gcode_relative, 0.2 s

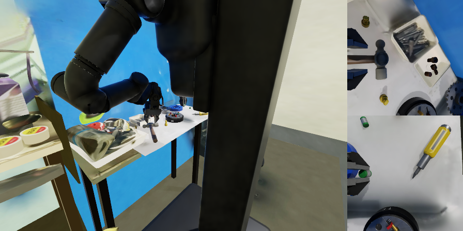R 281 -347 72, 0 0 -100, 3 100 0, 14. L 220 15 69, 44 -24 -86, -57 -82 -6, 35. Camera -402 537 393, 62 -70 -35, -75 -66 0

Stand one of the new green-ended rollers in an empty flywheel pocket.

T1 G91 G1 X1.0 Y8.9 Z-0.1 A0.0 B-0.1 C3.7 S0.0
T2 G91 G1 X0.0 Y0.0 Z0.0 A0.0 B0.0 C0.0 S35.5
